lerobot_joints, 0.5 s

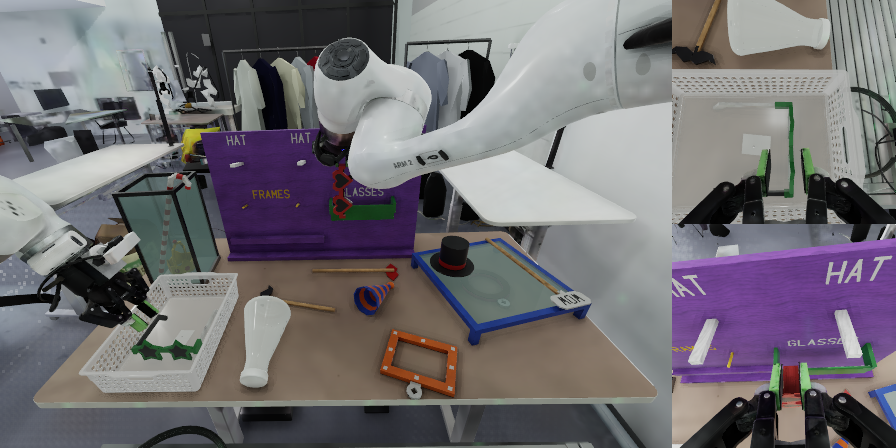R joints 0 11 42 -98 -55 137 72, 644 -18 339, 77 2 -64, 0 -100 -2, 15. L joints -13 -26 28 -151 -24 117 115, 360 389 114, -4 -56 -83, -100 0 5, 30. Camera -74 -17 558, 88 2 -48, 1 -100 -4
{"right_j1.pos": -0.2, "right_j2.pos": 10.7, "right_j3.pos": 41.5, "right_j4.pos": -98.3, "right_j5.pos": -55.5, "right_j6.pos": 137.4, "right_j7.pos": 71.7, "right_grip.pos": 19, "left_j1.pos": -12.9, "left_j2.pos": -25.6, "left_j3.pos": 27.8, "left_j4.pos": -151.4, "left_j5.pos": -23.9, "left_j6.pos": 117.2, "left_j7.pos": 114.6, "left_grip.pos": 36}

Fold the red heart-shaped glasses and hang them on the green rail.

{"right_j1.pos": 3.2, "right_j2.pos": 14.5, "right_j3.pos": 40.0, "right_j4.pos": -94.5, "right_j5.pos": -62.7, "right_j6.pos": 133.6, "right_j7.pos": 74.6, "right_grip.pos": 0, "left_j1.pos": -10.6, "left_j2.pos": -26.7, "left_j3.pos": 29.0, "left_j4.pos": -152.8, "left_j5.pos": -20.0, "left_j6.pos": 118.5, "left_j7.pos": 117.2, "left_grip.pos": 36}
